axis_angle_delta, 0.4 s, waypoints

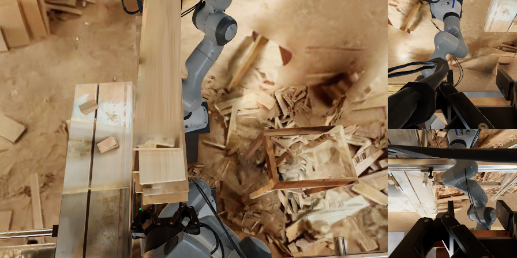R 26 -250 745, 0 68 -73, -100 -1 0, 56. L 25 271 746, 0 -69 -73, 100 0 1, 56. Camera -33 322 1355, -2 -35 -94, -100 7 0

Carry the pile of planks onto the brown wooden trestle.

right position: -5.0 0.8 0.5; rotation: 0.42 0.06 0.90 2.4; gripper: 5.6
left position: -5.1 -1.2 0.5; rotation: -0.37 0.21 0.90 2.3
